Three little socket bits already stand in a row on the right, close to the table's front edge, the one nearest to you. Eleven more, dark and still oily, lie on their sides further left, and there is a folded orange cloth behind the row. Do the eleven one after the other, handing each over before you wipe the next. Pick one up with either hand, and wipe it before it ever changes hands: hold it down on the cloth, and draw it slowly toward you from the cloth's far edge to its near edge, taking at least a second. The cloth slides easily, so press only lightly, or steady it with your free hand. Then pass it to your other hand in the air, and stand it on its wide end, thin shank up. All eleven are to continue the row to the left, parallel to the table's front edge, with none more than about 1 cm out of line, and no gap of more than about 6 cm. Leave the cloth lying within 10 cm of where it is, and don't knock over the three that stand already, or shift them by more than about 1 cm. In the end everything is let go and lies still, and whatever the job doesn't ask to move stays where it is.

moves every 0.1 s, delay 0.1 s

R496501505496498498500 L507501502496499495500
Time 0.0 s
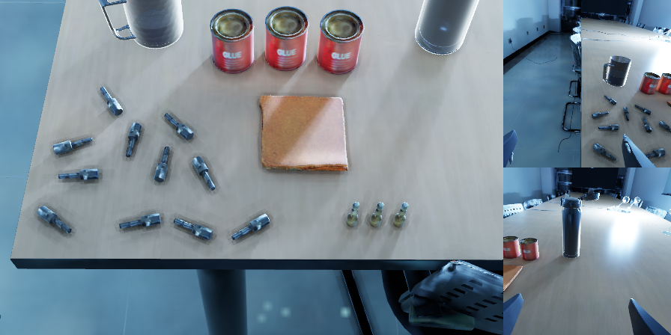C559 R577636312504506600600497496085 L429639316507506600600494494086

R491503510492496496500 L514502504492499489500
R480501521485488491500 L525498508485494477500
R472500530480483488500 L535497512478490467500
R464502537478474487500 L544498515473482460493
R460506539477469486500 L549502516469477456493
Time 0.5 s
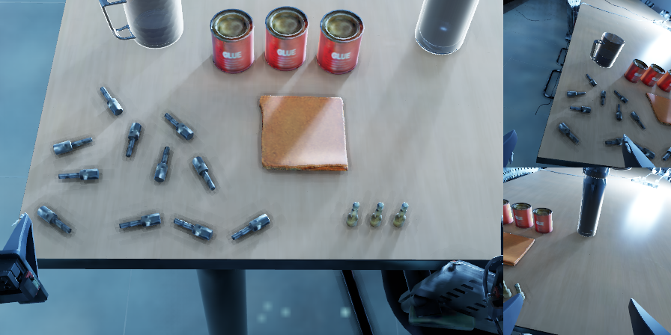C559 R569639321491532594598486514085 L442641319508532595594467503084

R457509539479463489486 L551506515467471456476
R457511537481460491486 L551508513465467458479
R457510536485457496467 L552510511465463462468
R458510534487456499474 L552512508464461466478
R458512533491455505466 L552519507464457471479
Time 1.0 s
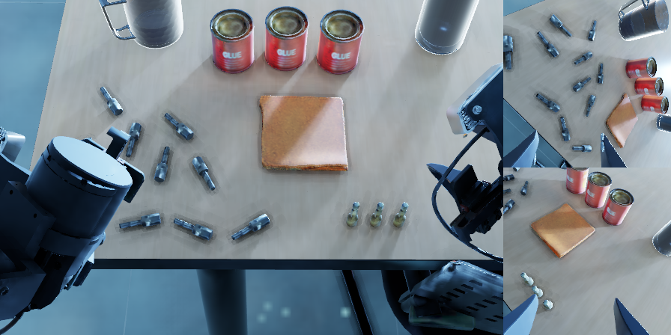C559 R551644342451563561570487570054 L469643328503574568545439565045

R457513531494454509478 L552525506463454475489
R459519527498457514483 L550533505464452481494
R461522524500460518493 L549535504464452486500
R469525517501469517500 L541534501469458492500
R475525510501477516500 L533531498473463496500
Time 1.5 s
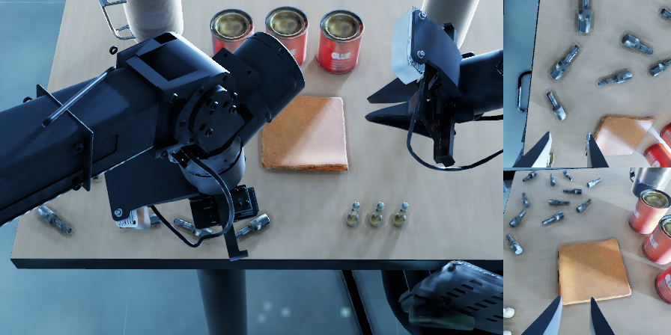C559 R535654360419557517520499598021 L494655334500597525476476594029

R485520503501487511500 L518522495483476499500
R492516498500494507500 L507515493490486501500
R496506497500498504500 L500504495495494501500
R497501498500499504500 L499499497497498500500
R497497497499499504500 L498498496
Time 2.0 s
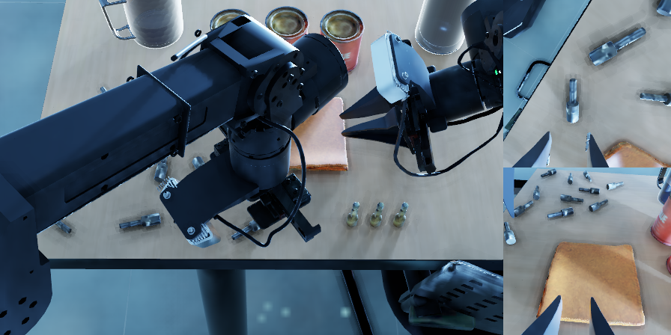C559 R529666363412547501500499600021 L504666335499600502445498583029

R497496497499499504500 L498498496
R497495497499499504500 L497498496
R497494497499499503500 L498498496
R498494497498500503500 L498498497
R498494497498500503500 L498498498
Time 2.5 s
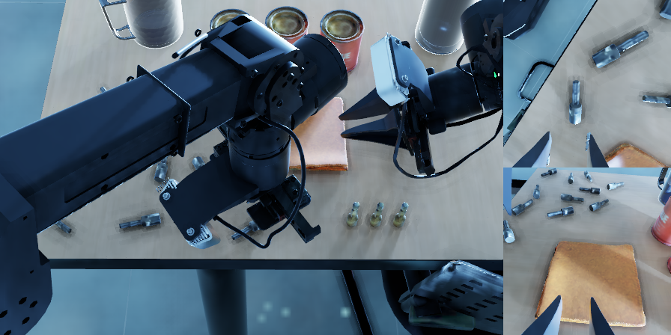C559 R529667363411546501500498600021 L504666334499600500445499583029

R498495498 L499498500
R499497498
R499498499
R499498499
R500498500
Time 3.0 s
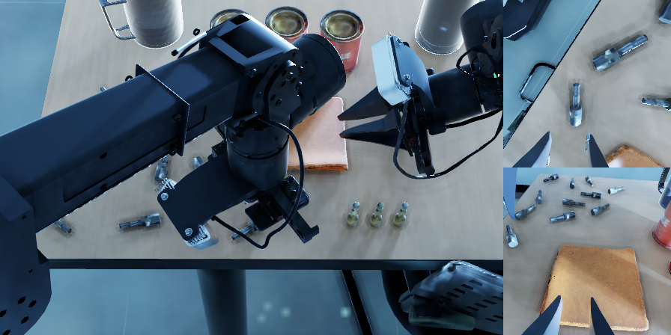C559 R529666362410544500499499600021 L503666334498600500445499583029

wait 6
R500501501 L501506501
R499503501 L501512502
R499506502 L501523503
R498509503 L501531503500501500500
R498513503 L501530503
R497515503 L501524502
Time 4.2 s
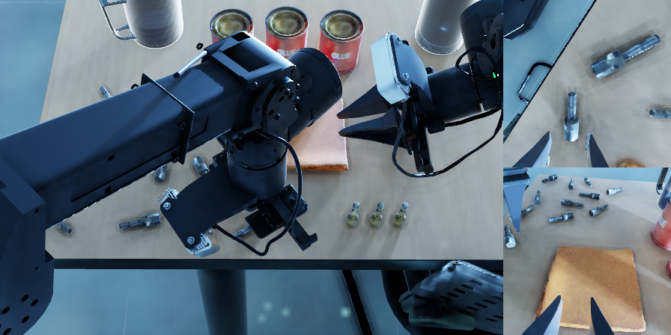C559 R528667363410544500500498600021 L503673334499600500444499583029

R498512502 L501514501500501500485
R498509502 L501509500500501501485
R499507501 L500506500500500501478
R500506500 L500506500500500501485
R500506500 L499495500500500501489
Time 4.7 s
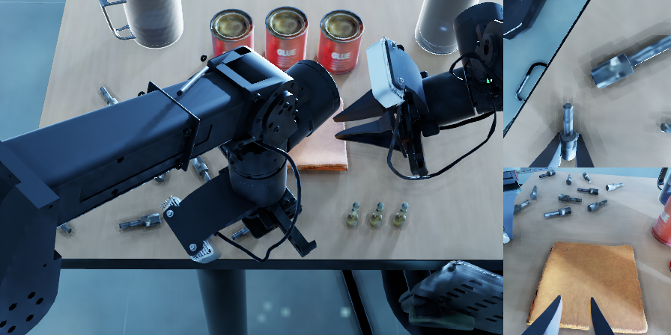C559 R528669364410544500500499600021 L504676335499600500444499583012

R500506500 L499486500500500501490
R500506500 L499472502501505500490
R500504500 L499464504502510499490
L501470513506524497490
L503481520509536496490
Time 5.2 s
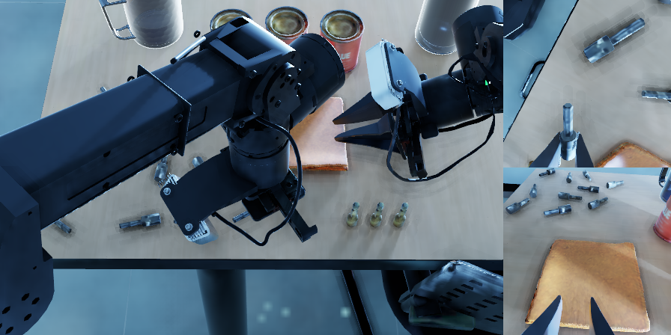C559 R528670364410544500500499600021 L505666336501600502452499588012

L505493528514547496490
L509496533518554496490
L511496535522558497490
L511496535524559499490
L511495536527559502490
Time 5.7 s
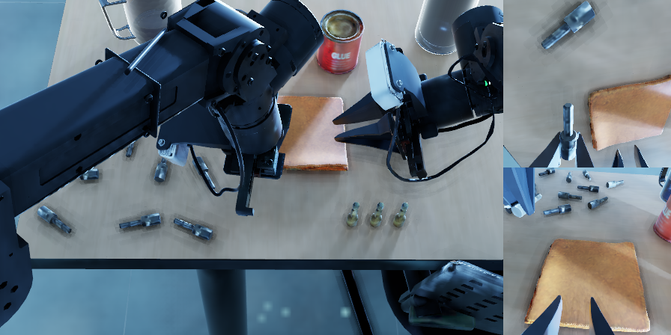C559 R528670364410544500500499600021 L507664349515597518524479595012

L511495536529558503490
L511495536531556506490
L511493537533555507490
L511495537536553510490
L511500537537552512490
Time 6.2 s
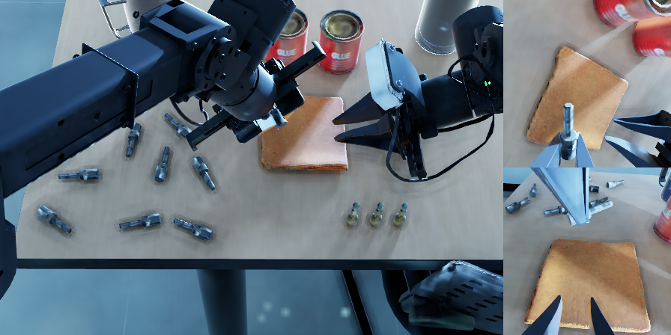C559 R528670364410544500500499600021 L510663365534587537585455528012

L511507535537547514490
L510510533536543514490
L509510527530533511490
L508509521524525509490
L506505513515514504490
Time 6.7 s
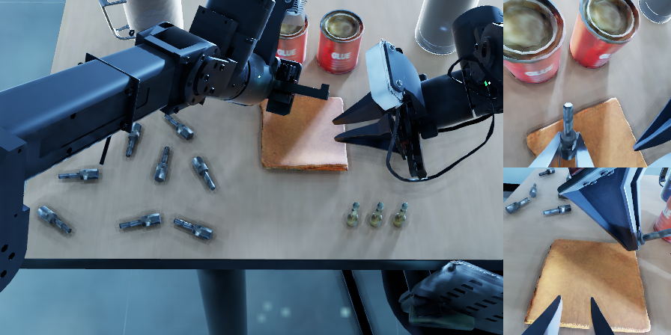C559 R528670364410544500500499600021 L513668378547574549585477453012

L504502507508507501490
L504500504504503499490
L503499503503501499490
L502500503
L502500503
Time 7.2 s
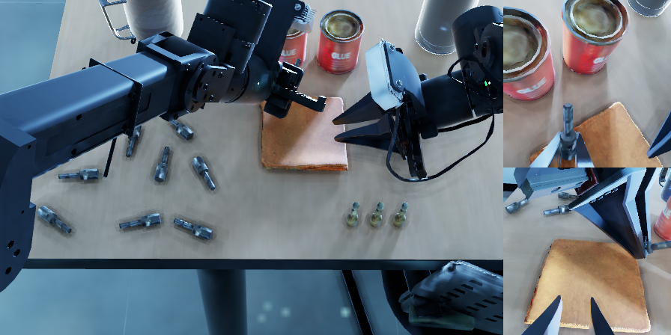C559 R528670364410544500500499600021 L514669380549571550581484443012

L503499503
L502499502
hold
hold
hold
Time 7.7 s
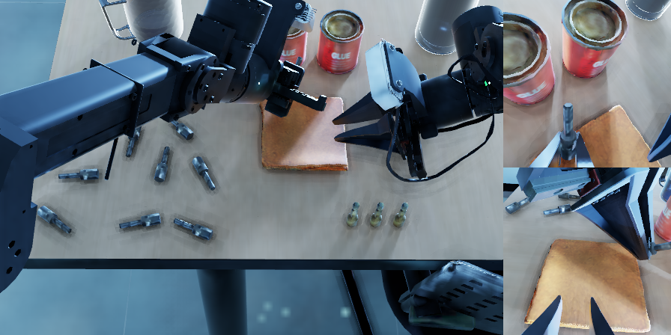C559 R528670364410544500500499600021 L515669381550570551581484443012

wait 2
R500503500 L499503500
R500507500 L499506500
R500512500 L498510499
R501515500 L498513499
R501513500 L498511499
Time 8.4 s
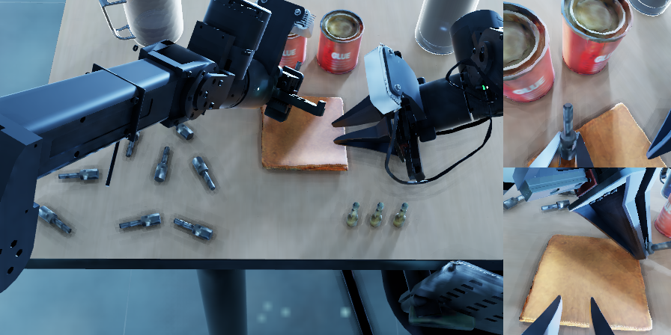C559 R528673364410544500500499600021 L514671380550570551581484443012

R501508500 L498508500
R501507499 L498505497499500501490
R502507499 L498505494
R502507499 L498506489497500502490
R502507499 L497505484496500503490
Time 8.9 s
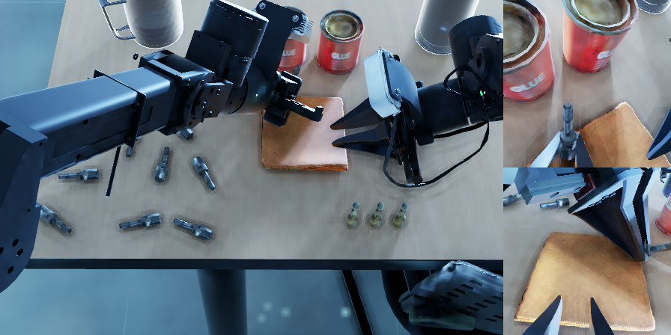C559 R527674365409542500499498600021 L514673381551568552580484442012

R502507499 L496506479495500504490
R502507499 L497506477494500504490
R502506499 L497506476494500504490
R502506499 L497506476494500504490
R501506499 L497506476494500504490
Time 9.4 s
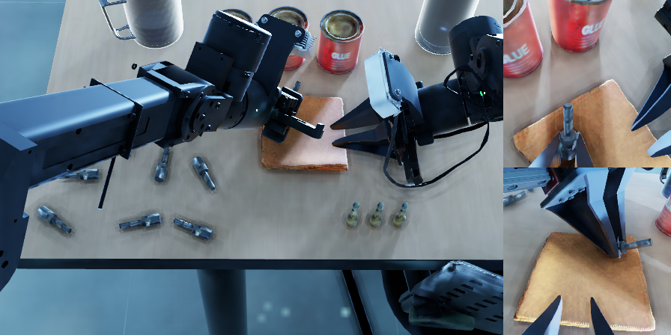C559 R527674365409542500499498600021 L514673374550571550580485442012

R501506499 L497506476494500503490
R502505499 L497506476494499503490
R502505499 L497505476495499504490
R502505499 L497505476495500504490
R501505499 L497505476494500504490
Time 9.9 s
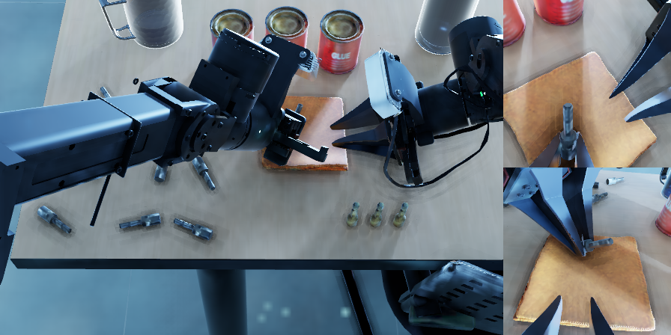C559 R527674365409542500499498600021 L514673365548575547580485442012

R501505499 L496505478494499503490
R502505499 L496505479495499503490
R502505499 L496504484496499503490
R501505499 L497504487496500503490
R501501499 L496495491498501502490
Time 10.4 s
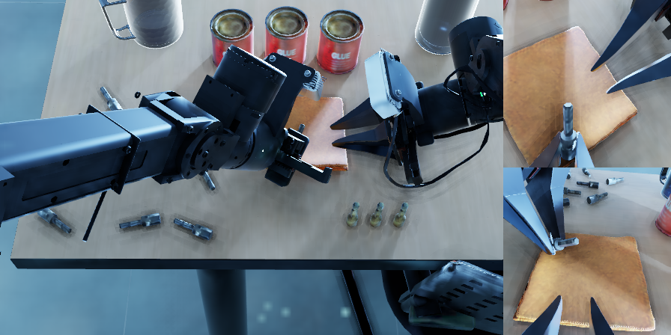C559 R527674365409542500499498600021 L514673358546577544580485442012

R502496499 L496485493499503501490
R501480497499500497500 L499473497507515499490
R500464496498501498500 L503463500514527495490
R495447493496502501500 L504466503523535493490
R489432491496503507500 L505473503528538492490
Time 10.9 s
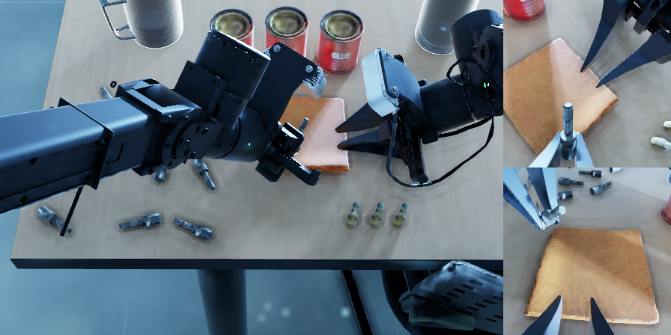C559 R529672363414550499501502600021 L514664356557572539565489425012

R485436488495503509500 L506481502525531493490
R485447486493503509500 L506483501521523494490
R487459489494502509500 L505487500513512496490
R489464492496501509500 L503492499506506498490
R491470496499500509500 L502494498502502499490
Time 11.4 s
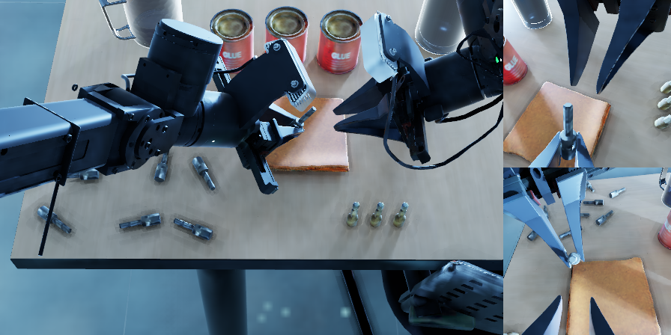C559 R526657358414551500507512599021 L515659358576556534535509407012

R493474498501499509500 L501495498
R493476499502499509500 L501495499
R493476499502499509500 L501495499
R493475499503499509500 L501496499
R493474500504498509500 L501497499
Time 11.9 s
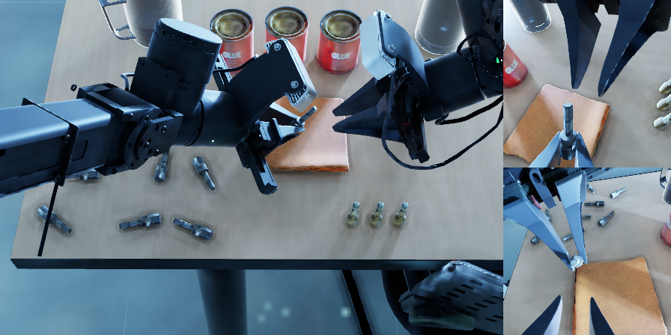C559 R526656358414551500509515598021 L515658357576555534534510406012

R493478499503498509500
R495487499501498507500
R497492499500499504500
R498495499
R499498499
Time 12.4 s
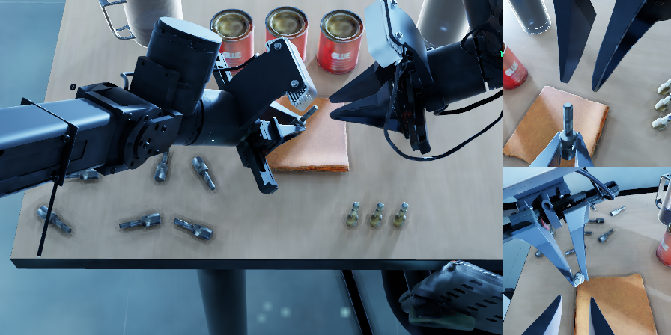C559 R524650358411545500507513599021 L516658357577555533534510406012

hold
hold
hold
hold
R497501500
R493503500
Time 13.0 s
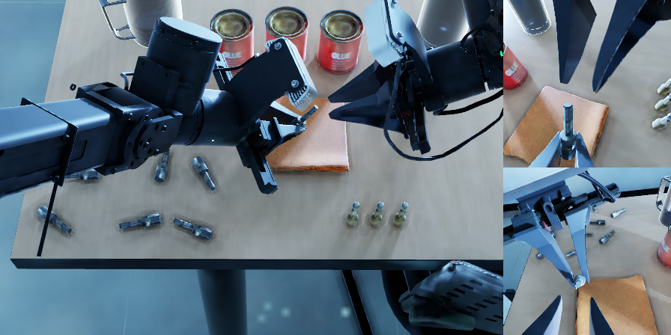C559 R524650357410544500506514599021 L516658357577555533533510406012

R488506501
R484508502
R486507502501500499500
R490507502
R496506503501501498479
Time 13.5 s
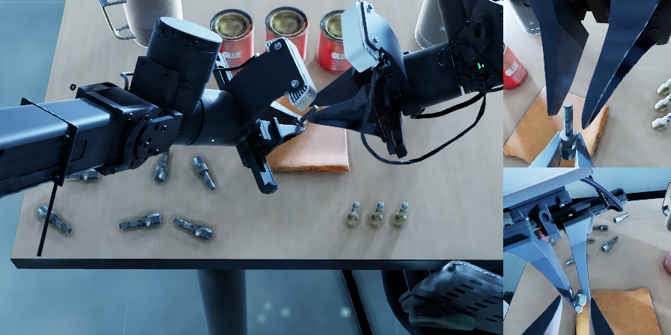C559 R518651357410543499505513599021 L516658357577555533533510406012

R500506503500501498479
R502506502500501498492
R502505502
R501505502
R501505502
R502505502 L500500501500500500517
R502505502 L500500501500500500517
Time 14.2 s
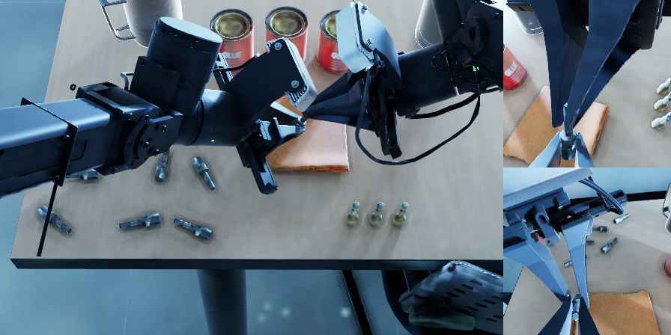C559 R517652357410543499505512599005 L516658357577555533533510406013

R501504501 L495497498500500500514
L490495495
L480494493503505509500
L472496493506510517500
R500499498500500499496 L467502495511519529500
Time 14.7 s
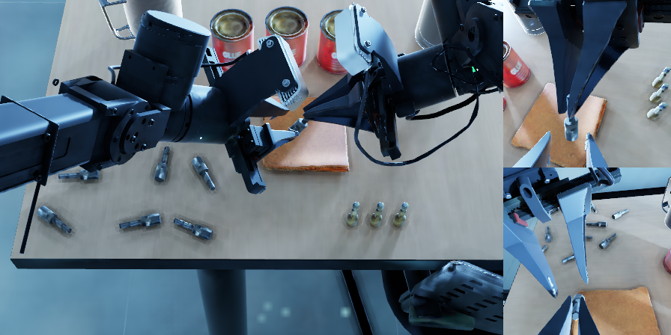C559 R517653358411545500506512599005 L512654356575558532529515405028

R500499496 L465508496514526537500
R504501485502501489496 L461515495513534543500
R506500475504501480496 L458522494510539546500
R508499465506500472496 L456526492505543545500
R511502459506499467496 L456527492501545544500
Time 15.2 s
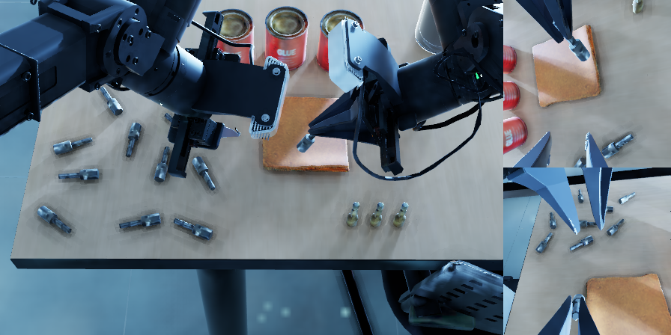C559 R519653351419559502509509599005 L497655356545587519469535412028

R512510462505500468496 L459528491496543538500
R512516467504500472496 L462528491493540533500
R510524480502501482496 L473522492493529523500
R507526491501501490496 L481516493494519516500
R503522500501501496496 L489509495496509508500
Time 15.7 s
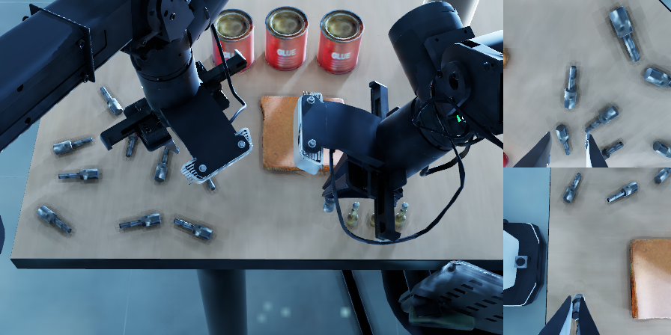C559 R522660336448586504508500600005 L483664355506600502416506446028

R501518503 L492507496497504505500
R501511502 L495505496497501503500
R501505501 L496505496498501503500
L496505496498501502500
L495506497498500502500
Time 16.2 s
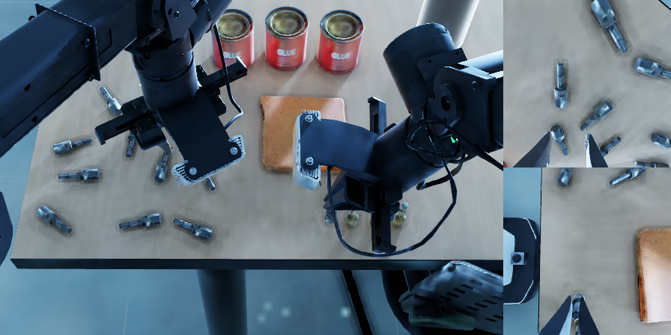C559 R523665336450586505508499600005 L481665355502600500413502451028

L497503498
L498502498
L499502498
L499502499
hold
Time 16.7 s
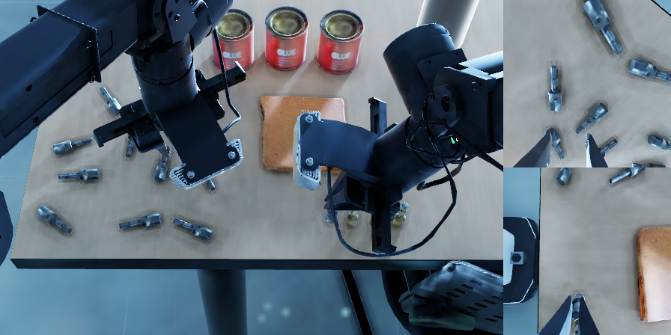C559 R523665336450587505509499600005 L481665354501600499413500451028

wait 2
R500502500 L506502499
R499503500 L512503499
R499505500501500502496 L517510500
R499507500 L518515500
R498505501500500503496 L511521502
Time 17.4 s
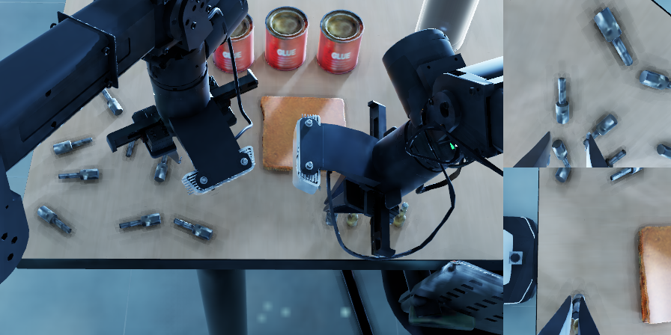C559 R523667336450587506509498600005 L484669353500600498412499452028

R497502502500499503496 L505523503
R498502500500499502516 L503519503
R499502499500499501516 L502514504
R500499499500500501512 L502506504501499499486
R500496500 L501505503501499500486
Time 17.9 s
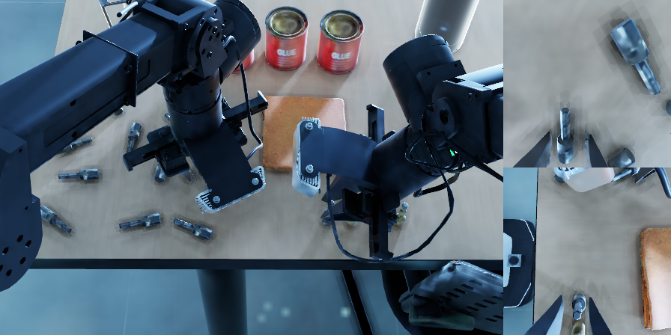C559 R523668336449586506509498600019 L487676353500600498412499452026

R500486500 L499505502500499501478
R499475499 L498504501500500501485
R500468504500499503500 L498495500500500501489
R501469508499498506500 L498485500500500501490
R505480522499496515500 L500471502501495499490
